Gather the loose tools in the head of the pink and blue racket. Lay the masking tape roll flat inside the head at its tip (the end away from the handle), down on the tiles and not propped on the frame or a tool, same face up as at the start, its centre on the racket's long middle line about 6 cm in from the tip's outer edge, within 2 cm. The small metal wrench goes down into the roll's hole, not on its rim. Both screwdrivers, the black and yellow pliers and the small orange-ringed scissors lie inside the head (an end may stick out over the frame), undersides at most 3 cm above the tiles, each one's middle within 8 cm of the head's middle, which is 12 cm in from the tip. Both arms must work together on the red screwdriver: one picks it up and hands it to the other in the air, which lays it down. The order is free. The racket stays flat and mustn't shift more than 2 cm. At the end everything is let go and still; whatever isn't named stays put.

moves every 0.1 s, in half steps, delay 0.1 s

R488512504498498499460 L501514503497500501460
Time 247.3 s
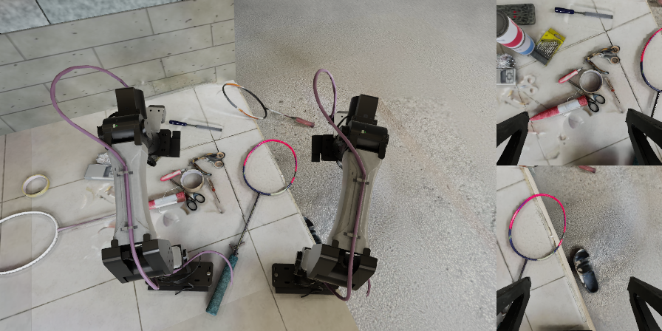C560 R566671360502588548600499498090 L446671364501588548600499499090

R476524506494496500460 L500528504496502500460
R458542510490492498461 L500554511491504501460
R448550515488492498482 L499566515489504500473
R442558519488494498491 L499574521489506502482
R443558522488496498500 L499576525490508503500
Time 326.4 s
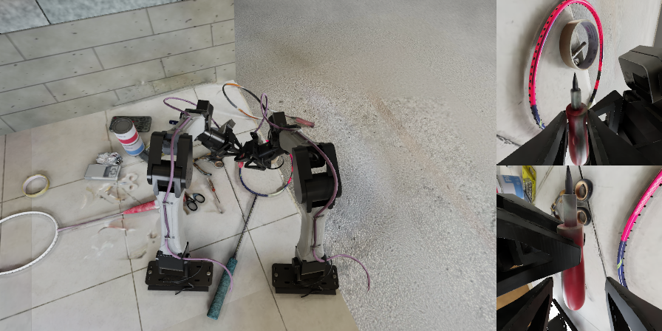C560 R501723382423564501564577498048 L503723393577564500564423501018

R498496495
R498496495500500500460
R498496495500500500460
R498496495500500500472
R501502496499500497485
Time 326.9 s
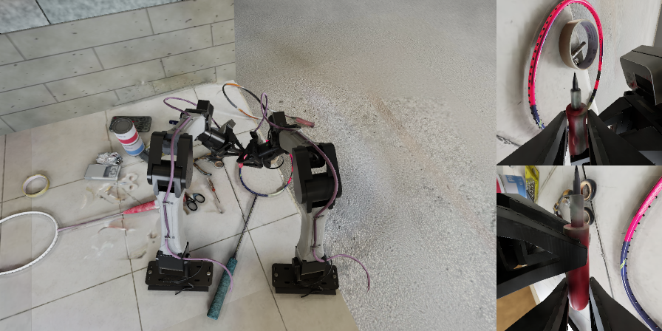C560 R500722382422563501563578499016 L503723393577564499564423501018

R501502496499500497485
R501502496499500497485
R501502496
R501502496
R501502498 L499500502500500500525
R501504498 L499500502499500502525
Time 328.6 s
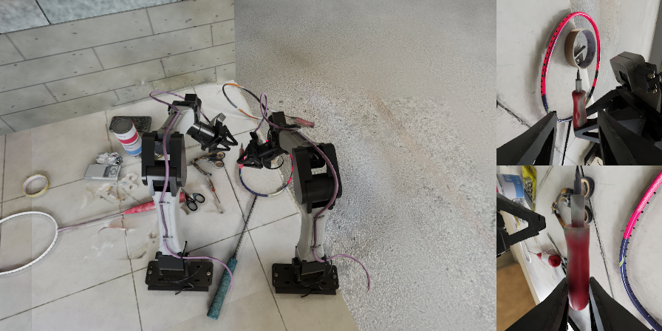C560 R500722382423564501564577498016 L493717394576564501564424504030

R506512507498508478490 L449496483490478533500
R511520510494512464490 L450502486490472539500
R514520514493514455490 L446514484487466542500
R518518520493518449490 L443528487484464543500
R525522520492520446490 L441534491483462545500
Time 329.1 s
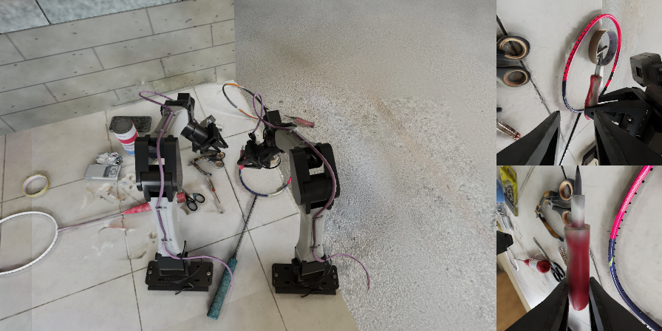C560 R501725382434575503575566495017 L486717392564577505575436518030

R529532515489520443490 L441532493485460548500
R533538514485522441490 L439530492487460548500
R534546512484522439490 L437526492488460549500
R535548509482524438490 L440526491488462549500
R538546506484524439490 L442526489487462548500
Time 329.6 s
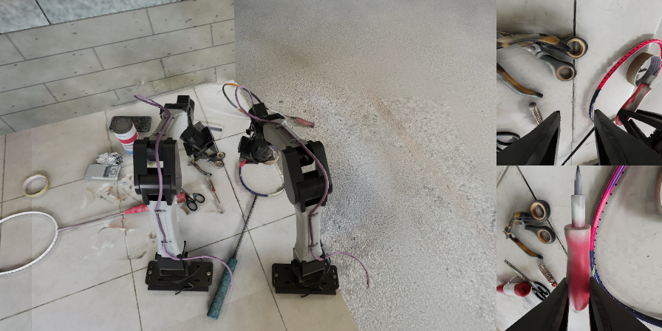C560 R503728387464593505592537485016 L475723390539592507582462543030

R539542504484524439490 L443526487487462546500
R536532500488518453490 L453520489491470537500
R534528500489516460490 L456520486492474533500
R533524497490514464490 L460518487491476531500
R528522500491512467490 L462518486491478531500
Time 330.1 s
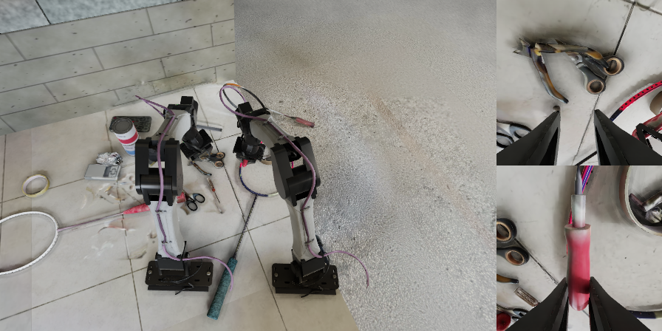C560 R506732388487599503596513476016 L469727389519598506578481559030

R522522499491510471490 L468518488492480527500
R519520494493508478490 L471518487491482524500
R517516494493506485490 L471520487489484524500
R517514494494506487490 L469522485489484524500
R515514495493504489490 L469524485489484524500
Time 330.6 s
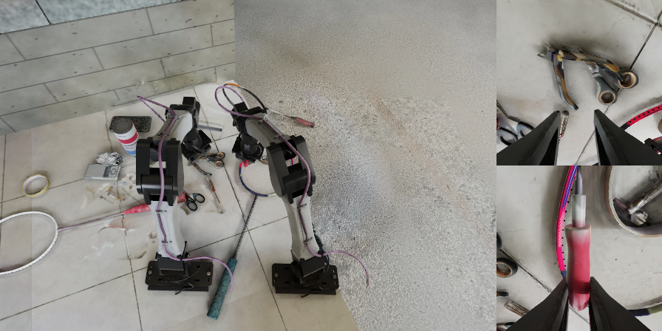C560 R507733389495600502596506473016 L465728389509600505573490567030

R512514496495504490490 L476518489491488520500
R510512497496502492490 L481514489492492516500
R507508498498502495490 L484512490493496512500
R503502499 L488508493494498511500
L489508494497498509500
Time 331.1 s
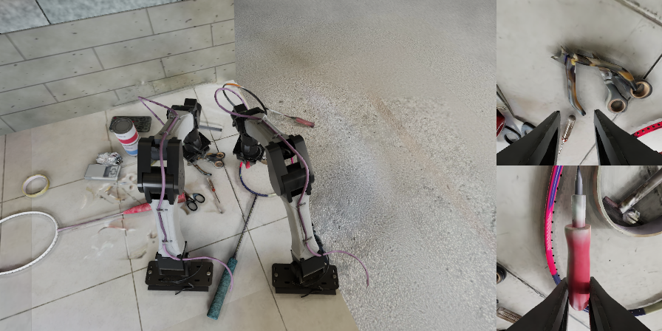C560 R509734388499600500596501471016 L464729388504600503571495570030

L489508494497498509500
L491508495497500508500
L493506495496500505500
L496506494
L499502497
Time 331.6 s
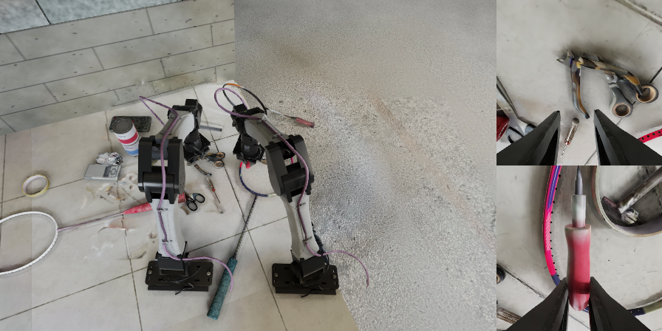C560 R509734388500600500596500471016 L462730387500600501571499571030

hold
hold
hold
hold
hold
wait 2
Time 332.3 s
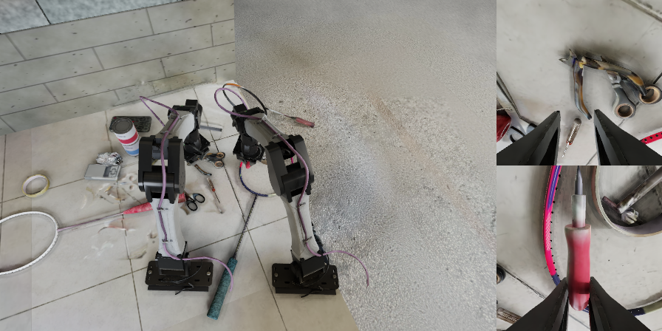C560 R509734388500600500596500471016 L462730387499600501570500571030

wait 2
R500510500 L503530499
R497522501 L503560499
R500536500 L501576498
R501548498 L500578496
R502550494 L499554502
R501546496 L500536506
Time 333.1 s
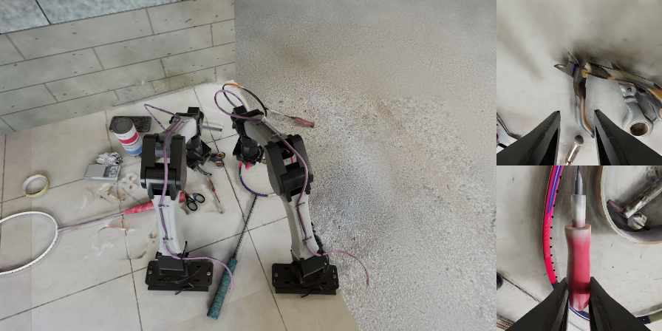C560 R509738389499600501596501471016 L462739386499600499571501571030

R501532496 L500522504
R501520496 L500518500
R501512496 L500516494
R502512494 L499514491
R503512492 L500514489
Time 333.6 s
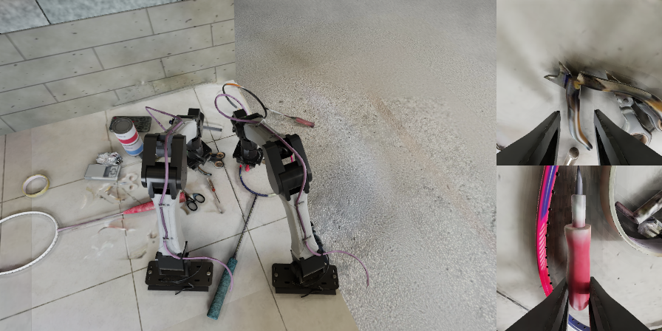C560 R509741389499600501596501471016 L462741388500600502571499571030

R503510492 L500514489
R503510492498500499514 L499510491
R502506494498500499508 L499506497
R501504498498500499506
hold
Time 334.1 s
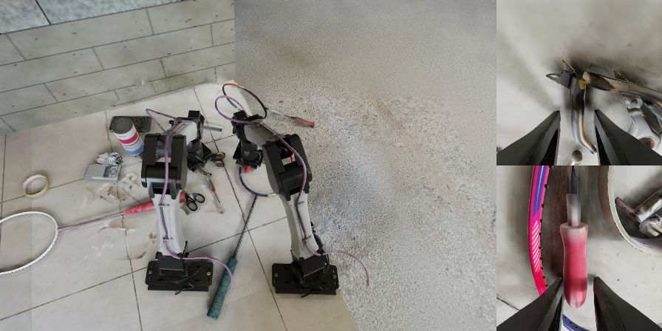C560 R509743388499600501596501471024 L462743387499600501571500571030

hold
hold
hold
L501500498500500500469
L501500498500500500469
